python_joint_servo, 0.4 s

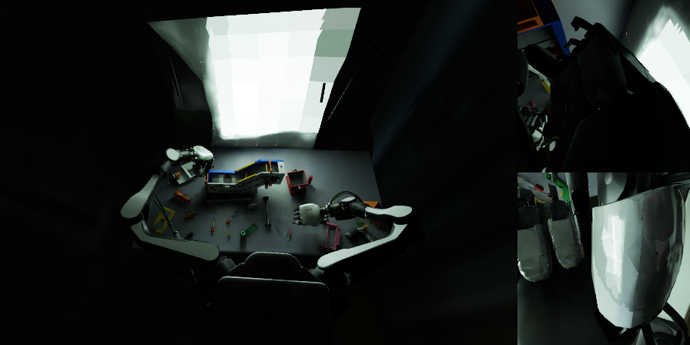R joints -50 -49 60 -77 58 -42, 296 -161 52, -15 8 -99, 4 -100 -8, 26, tips 31 97 73, 32 45 78, 27 73 8, 43 70 -3, 56 69 -17. L joints 16 -43 83 122 -39 -60, 441 323 155, -38 -36 -85, 88 -43 -21, 0, tips 28 -81 75, 28 -54 76, 22 -72 16, 38 -71 6, 54 -70 -5. Camera -198 31 1221, 54 4 -84, 9 -100 2
right.servo_j([-0.881, -0.852, 1.041, -1.336, 1.016, -0.729])
right.gripper.move(0.026)
right.move_thumb(0.031, 0.097, 0.073)
right.move_index(0.032, 0.045, 0.078)
right.move_middle(0.027, 0.073, 0.008)
right.move_ring(0.043, 0.070, -0.003)
right.move_little(0.056, 0.069, -0.017)
left.servo_j([0.272, -0.757, 1.451, 2.135, -0.682, -1.039])
left.gripper.move(0.000)
left.move_thumb(0.028, -0.081, 0.075)
left.move_index(0.028, -0.054, 0.076)
left.move_middle(0.022, -0.072, 0.016)
left.move_ring(0.038, -0.071, 0.006)
left.move_little(0.054, -0.070, -0.005)

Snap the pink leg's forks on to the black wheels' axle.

right.servo_j([-1.148, -0.747, 1.026, -1.133, 1.132, -0.965])
right.gripper.move(0.032)
left.move_thumb(0.028, -0.082, 0.075)
left.move_index(0.028, -0.055, 0.076)
